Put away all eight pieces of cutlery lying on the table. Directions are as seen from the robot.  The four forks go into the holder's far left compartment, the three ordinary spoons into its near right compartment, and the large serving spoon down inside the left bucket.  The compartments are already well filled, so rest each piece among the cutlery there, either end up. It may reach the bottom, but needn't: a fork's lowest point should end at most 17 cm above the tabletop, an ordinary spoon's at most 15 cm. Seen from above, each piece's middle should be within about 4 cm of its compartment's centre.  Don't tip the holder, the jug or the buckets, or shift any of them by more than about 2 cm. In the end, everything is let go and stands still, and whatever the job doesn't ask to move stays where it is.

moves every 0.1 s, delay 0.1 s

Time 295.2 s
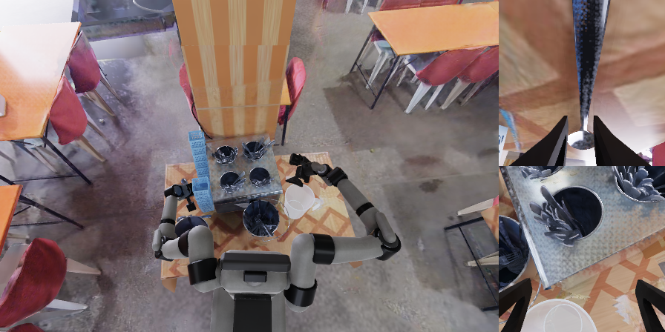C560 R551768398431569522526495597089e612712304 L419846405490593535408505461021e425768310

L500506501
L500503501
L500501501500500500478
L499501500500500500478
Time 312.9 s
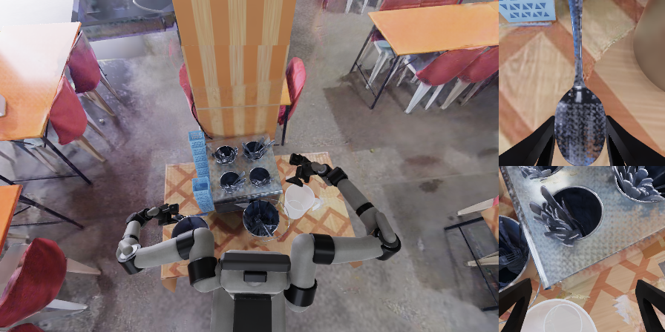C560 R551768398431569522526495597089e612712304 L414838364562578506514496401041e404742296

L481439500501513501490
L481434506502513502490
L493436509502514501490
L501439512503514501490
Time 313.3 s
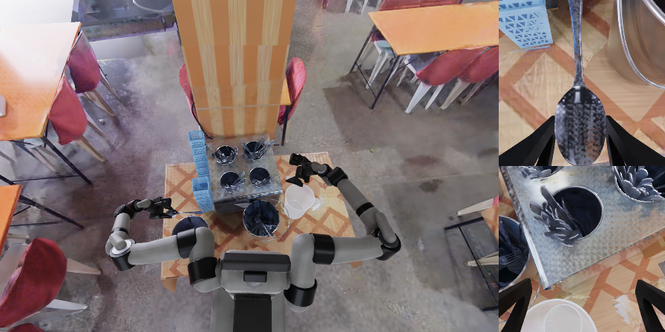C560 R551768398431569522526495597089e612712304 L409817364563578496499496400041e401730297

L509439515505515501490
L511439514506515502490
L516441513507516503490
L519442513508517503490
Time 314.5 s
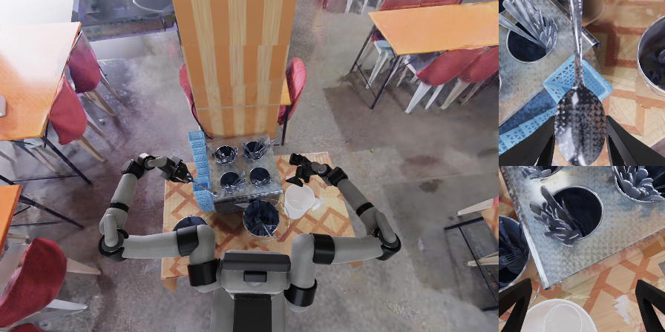C560 R551768398431569522526495597089e612712304 L440756385554584495450528418041e402711300

L545472521515507502490
L544477522514505503490
L540472521515505503490
L534471518515504502490e506496514
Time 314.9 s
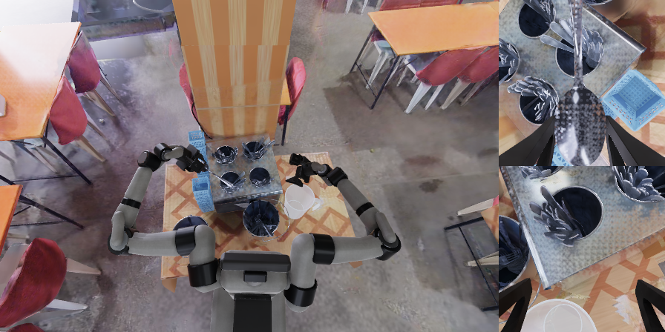C560 R551768398431569522526495597089e612712304 L457745393552585507442541430041e403720306

L530478516513503503490e506493512
L519486511509501503490
L521483511510502503490
L524484513511502504490
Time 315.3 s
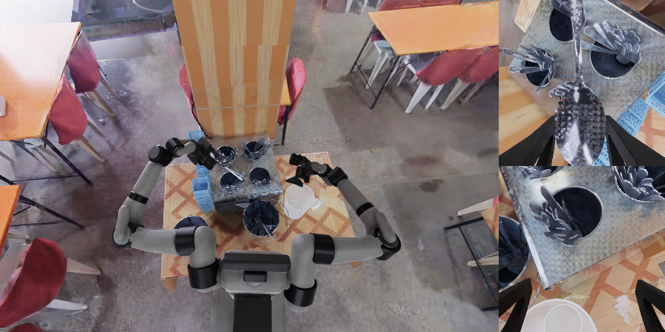C560 R551768398431569522526495597089e612712304 L468738398550585518438550439041e406720311

L533481514513503504490
L523485510509502503490e506495511
L522486510510503503490e507494511
L524485513513503506490
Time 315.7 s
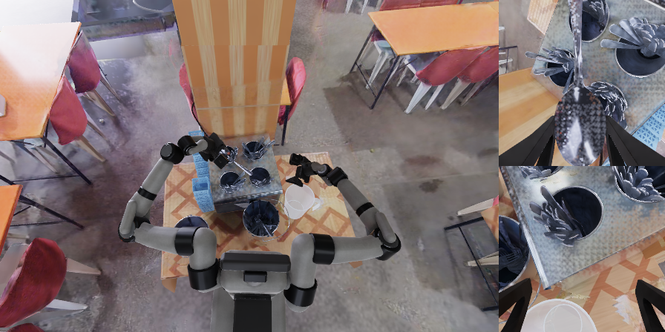C560 R551768398431569522526495597089e612712304 L479733402548583527434555448041e409721316

L528483513513503506490
L533484509513505506490
L532484511515505508490
L526488509512504506490
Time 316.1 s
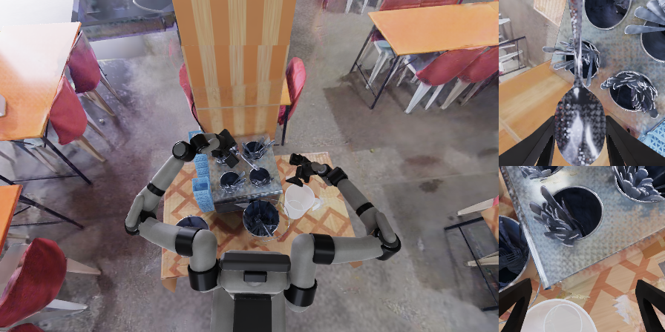C560 R551768398431569522526495597089e612712304 L489728406542582539427556461041e413721322

L527488508513505507490
L528490510515505510490e515495516
L534490507516508512490
L533489505516509513490
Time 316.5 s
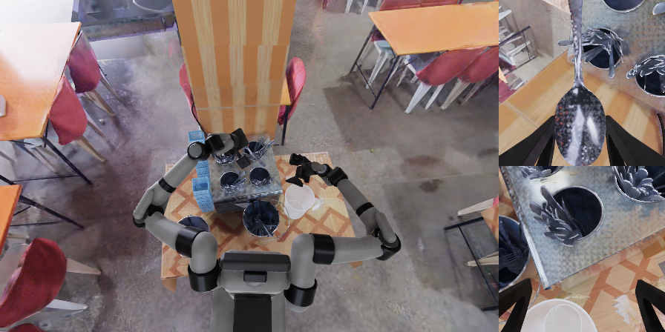C560 R551768398431569522526495597089e612712304 L500726409536578551418553476041e419721328

L528491505515509513490
L526496504514509514490
L521500504513509515490
L519501504512509515490
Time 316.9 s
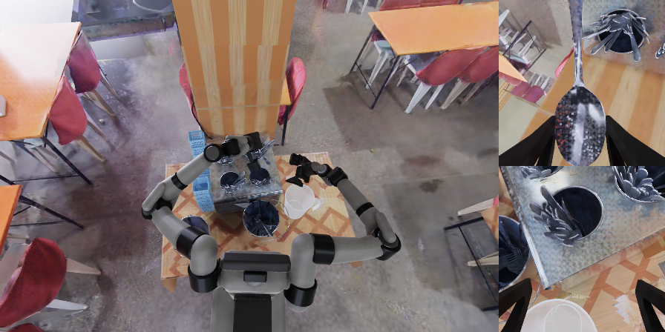C560 R551768398431569522526495597089e612712304 L511724410530573562408540497041e425719334

L517503503511509515490
L515505503511509516490
L513509501510509517490
L510511501509509517490
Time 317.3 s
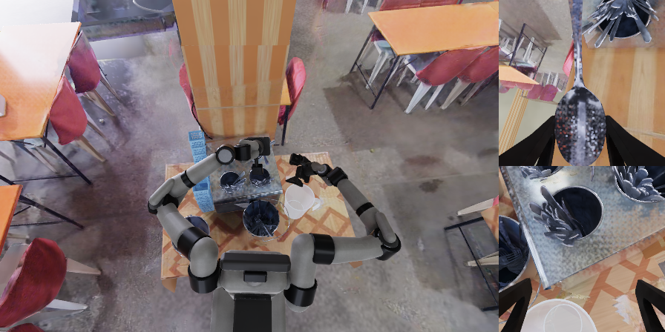C560 R551768398431569522526495597089e612712304 L518728410523569569403518514041e430718337

L507514501507507515490
L504514502505504513490
L502512502504503510490
L500508502504502509490
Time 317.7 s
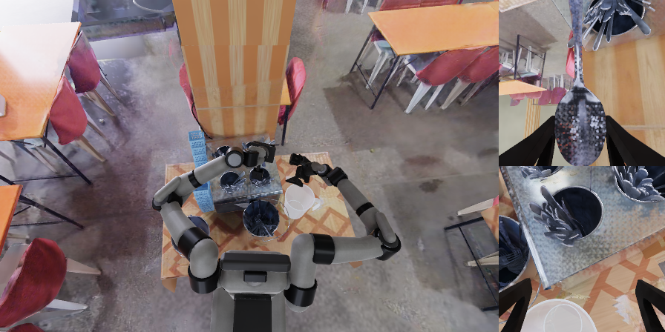C560 R551768398431569522526495597089e612712304 L521734409517567572403499524041e434717339

L499503502503501505490
L498503503502499503490
L497504503502498503490
L498505503502498503490e500496499
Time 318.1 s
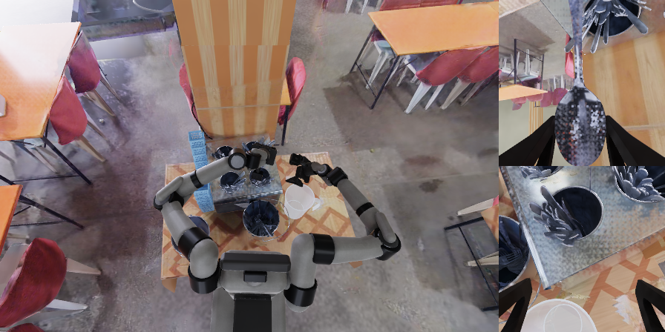C560 R551768398431569522526495597089e612712304 L521736409514567573404493525041e434717339

L499504503e500495499
L497501504
L496500505502498501490
L496503504
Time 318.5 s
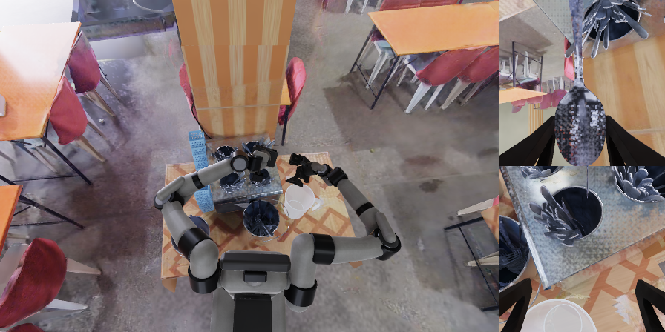C560 R551768398431569522526495597089e612712304 L522739409513567573404491525041e435717339

L496501504
L497499504
L497499504
L497499504
L497499504
L497499504
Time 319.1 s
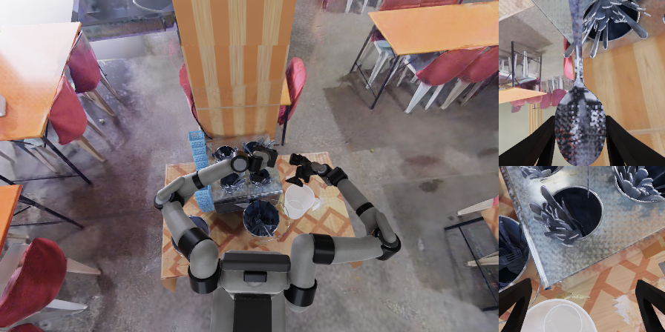C560 R551768398431569522526495597089e612712304 L522739409513566574404490525041e435717339

L497499503
L498500502
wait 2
L496514501501496503490
L492529501501494506490
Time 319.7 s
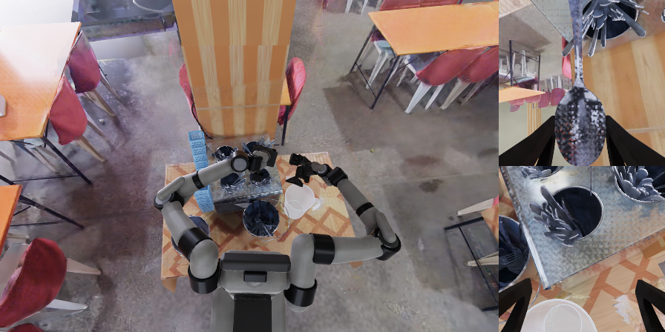C560 R551768398431569522526495597089e612712304 L521740410510565575403489523041e435717339

L495526499499496504490
L498523499500494500505
L497524501501490499500
L497538497499489500500e504516500
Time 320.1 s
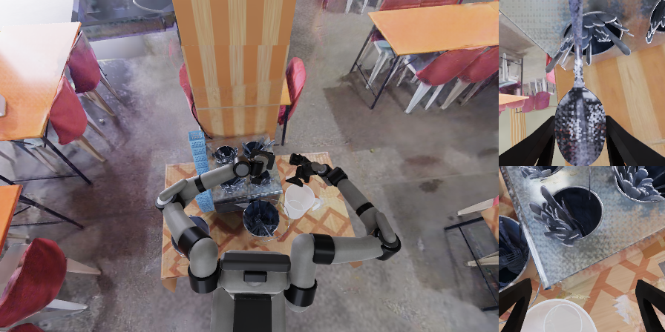C560 R551768398431569522526495597089e612712304 L518750411500565576402485513041e435722339

L498531497498493500500e503507500
L497523501500492500500
L497524503502489499500
L499535499500489500500
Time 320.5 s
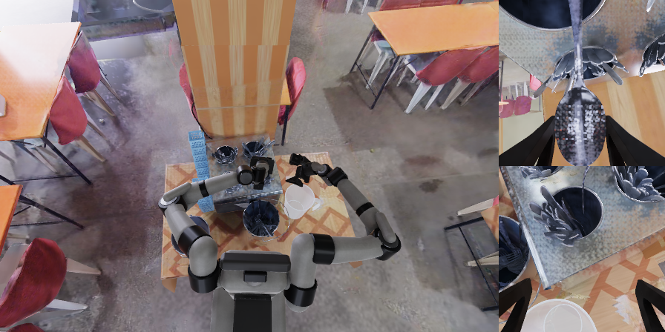C560 R551768398431569522526495597089e612712304 L516762411490565575401485500041e436727339

L500531497499493500500
L500520499500496500500e504501501
L500516500e503495501
L501514500500499500500
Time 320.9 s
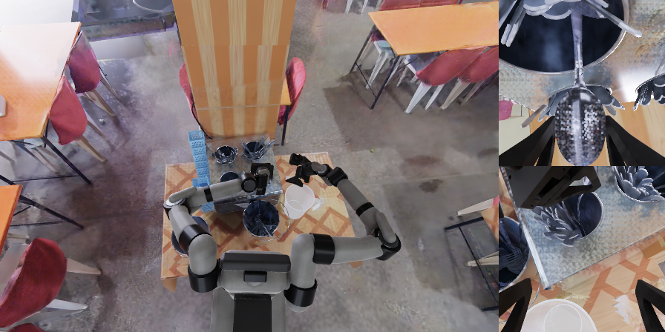C560 R551768398431569522526495597089e612712304 L515774410482566573402485490041e439732339

L502510500
L503509499
L502510498500499500500
L501508500e503493502
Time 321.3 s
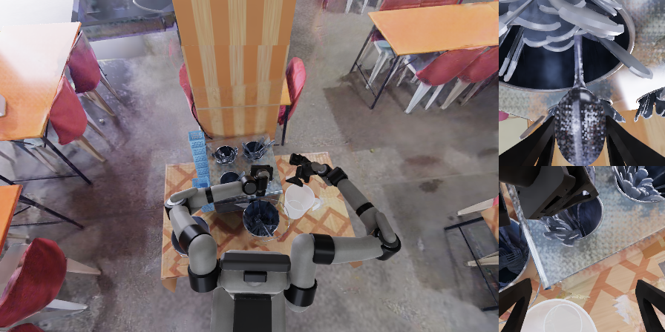C560 R551768398431569522526495597089e612712304 L514778410481566573402485488041e439732339

L502506500e503490502
L502502501
L502501501
L502504499
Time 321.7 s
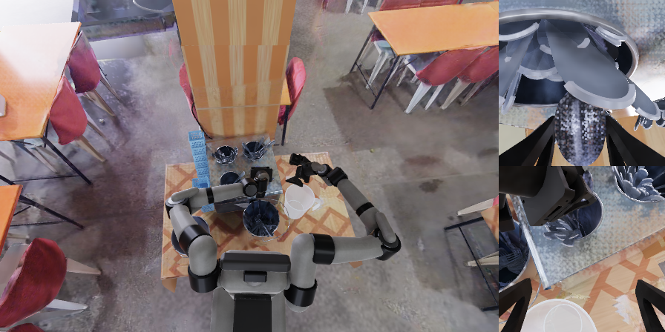C560 R551768398431569522526495597089e612712304 L514781410480565573402484487041e440731340

L502505499
L502502500e503494502
L502501500e503493502
L503498500
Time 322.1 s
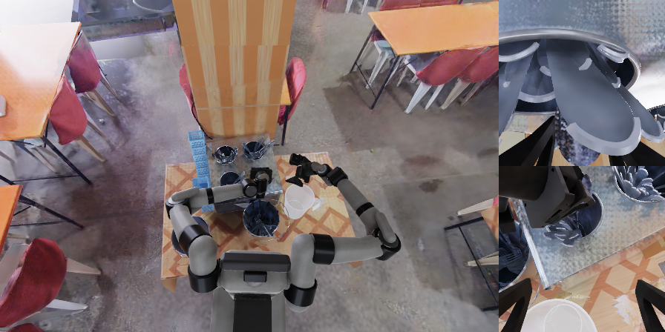C560 R551768398431569522526495597089e612712304 L514783410480565573402484487041e440731340

L502498500
L502499500
L502499500
L502499500
L502499499
L502499499
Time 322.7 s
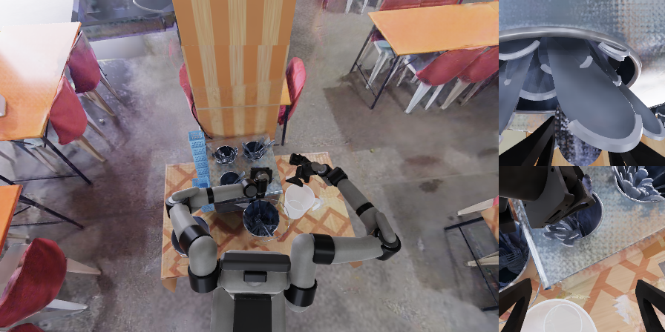C560 R551768398431569522526495597089e612712304 L514783410480565573402484488041e440730340

L502499499
L502500499
L502500500
L502499500
hold
L502500499500500499514
L502500499
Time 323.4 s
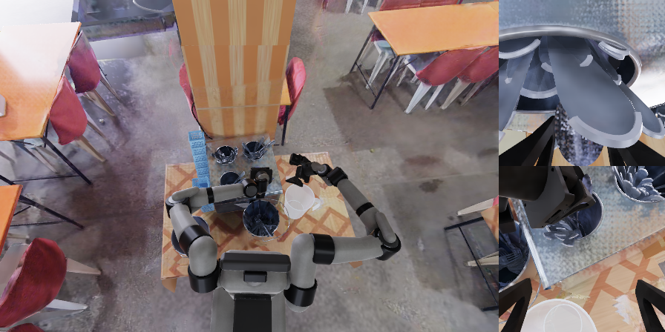C560 R551768398431569522526495597089e612712304 L514783410480565573402484487043e440730340

L502501499
L502501500500500500491
L502500500500500500495e503491502
Le503489502
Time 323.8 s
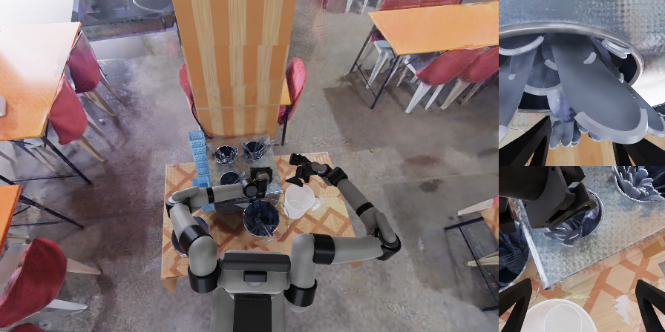C560 R551768398431569522526495597089e612712304 L514783410480565573402485487048e440730340

hold
L501498501
hold
hold
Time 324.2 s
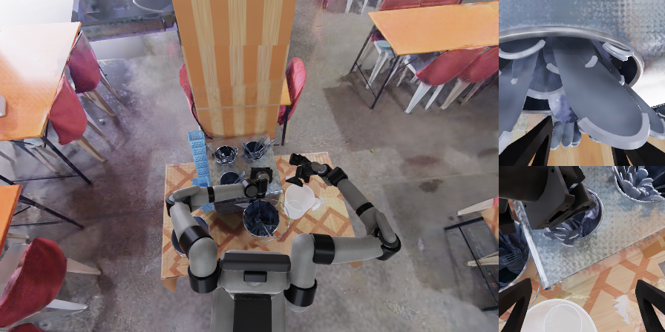C560 R551768398431569522526495597089e612712304 L514783410480565573402485487048e441727340

L501486496
L501471493
L497452489501504500500
L488447488501508501500
L471455482500512502500
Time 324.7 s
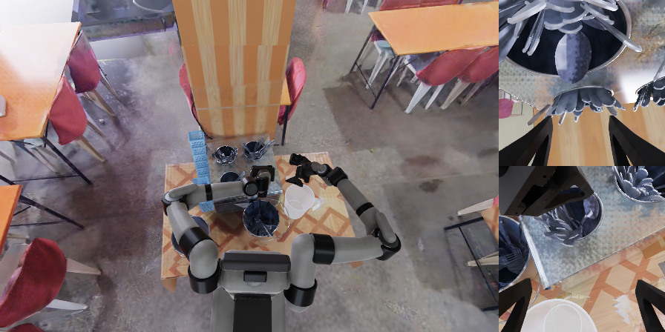C560 R551768398431569522526495597089e612712304 L516771406485566574401487491048e437720338

L460462479500515502500
L454477481500513502540
L459488487501509502540
L468494489501507501529
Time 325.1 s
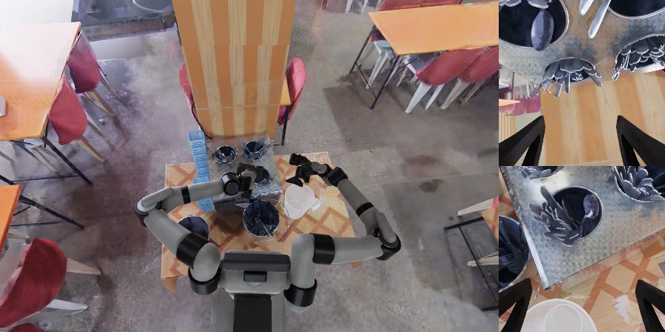C560 R551768398431569522526495597089e612712304 L503757399499566575402486511070e423706326

L475495491500506501509
L480496494500504502500
L484497496501503502500
L488497496501504501500e497485484
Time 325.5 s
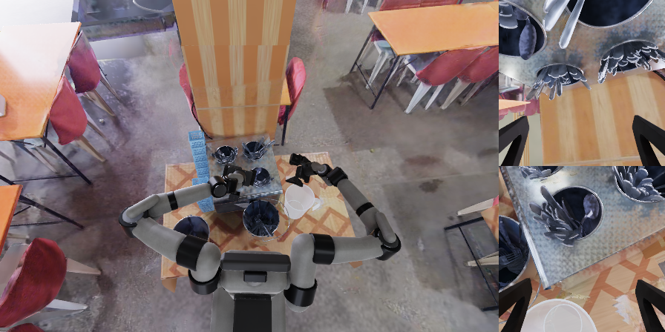C560 R551768398431569522526495597089e612712304 L495756395505567575403487518088e416701316

L488498496501503501500e498485485
L488496498502502502500
L490495501
L492498498501502501500
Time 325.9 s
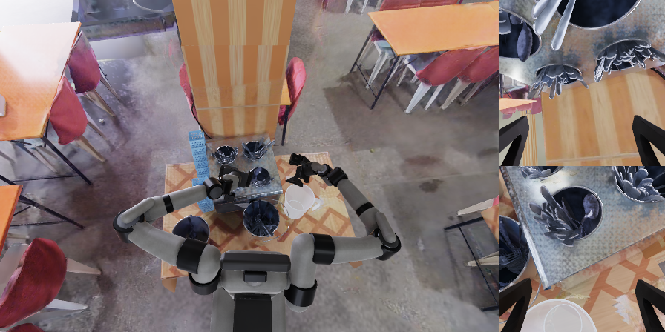C560 R551768398431569522526495597089e612712304 L492756394507566575403486522088e415697311

L494499497
L492500497500502501500e501490491
L493501497e502489491
L493497501
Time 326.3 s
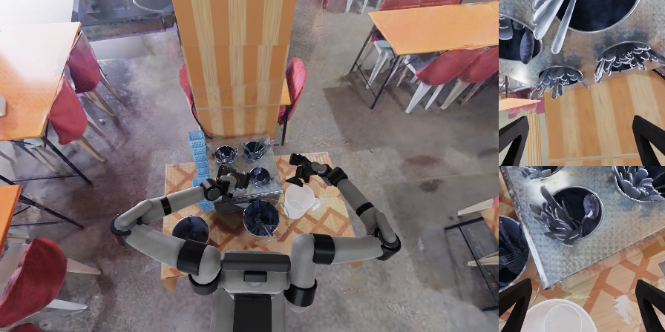C560 R551768398431569522526495597089e612712304 L490757392510567574404486525088e415695309

L495495503
L497498502
L497498502
L497499501
L497499501
L497498502
L498498501
L498499501
L497499501
L498499501
L498499501
L498499501
L495501516498495500500
L493504531495491499500
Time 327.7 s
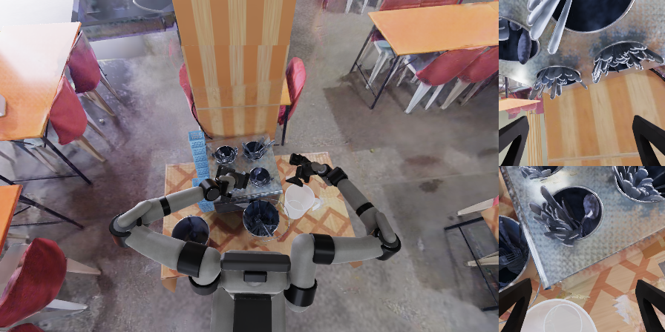C560 R551768398431569522526495597089e612712304 L489756393509566574404486524088e415694309

L496506537493489499500
L501512530491490498461
L501512531491489497461
L500508527493490498474
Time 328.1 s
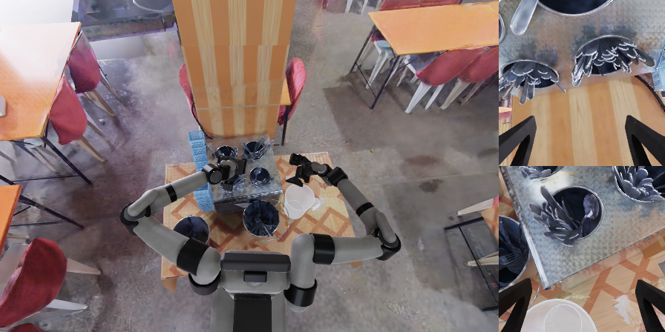C560 R551768398431569522526495597089e612712304 L486757408498572569401490508066e420697319

L501508526492489498460e514518527
L501510528490488497460e518521530
L501510521492491497465
L501512518491490497485
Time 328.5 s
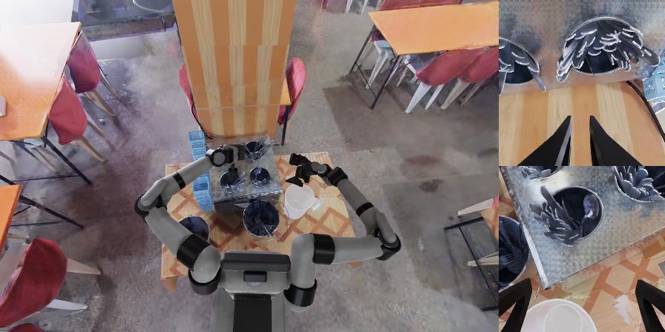C560 R551768398431569522526495597089e612712304 L484758421490578561401494491008e427703329

L501511524489487495500
L499511530489485494500
L500515523490487494500
L504514512492493496500
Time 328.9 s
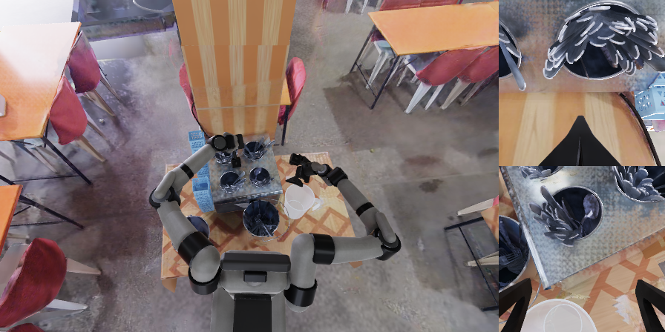C560 R551768398431569522526495597089e612712304 L482761432484586548404498472000e435708337

L504515506494496497500
L501515504496497498500e507514507
L500516503496497498500e505514506
L498516502497498499500
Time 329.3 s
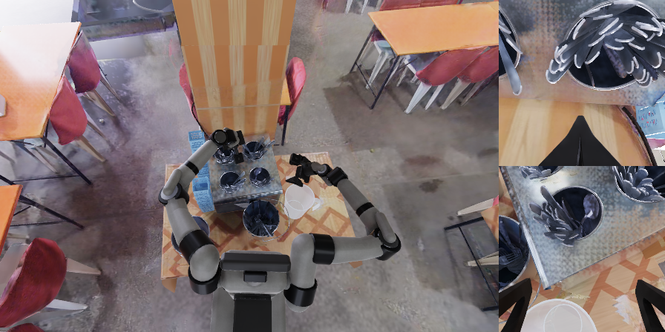C560 R551768398431569522526495597089e612712304 L482766435485590541407500464000e440712341

L498512502498498500500
L500507502
L501505502499499500500
L500506502498499500500
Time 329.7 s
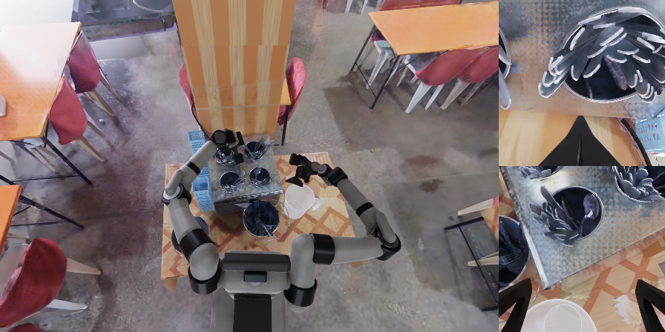C560 R551768398431569522526495597089e612712304 L481770436484591538408500462000e442714342

L499506502
L499507501498499500500
L500507501
L500505500
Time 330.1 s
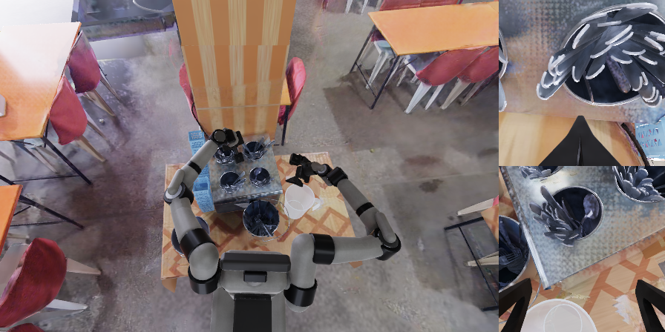C560 R551768398431569522526495597089e612712304 L480772437484592537409500459000e443715343

L500503499
L501502499
L501502499
L501502499
hold
L501501499
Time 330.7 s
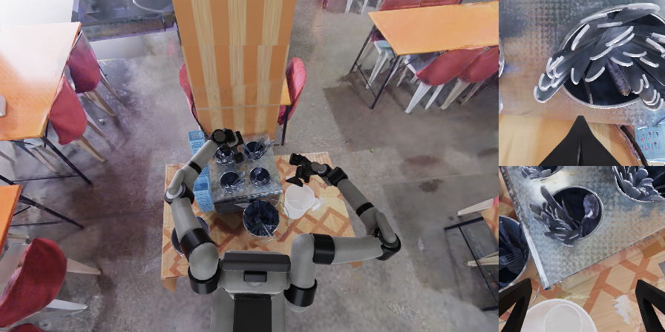C560 R551768398431569522526495597089e612712304 L480772438484592536409500459000e444715343

hold
hold
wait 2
L499511502
L497521504
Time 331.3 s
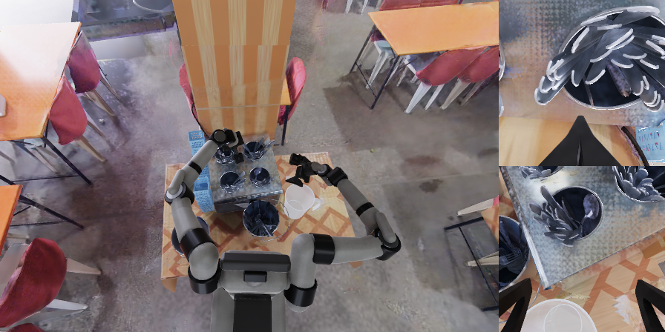C560 R551768398431569522526495597089e612712304 L480773438484592536409500460000e444716344

L495526502
L493523500
L488513499
L484508498
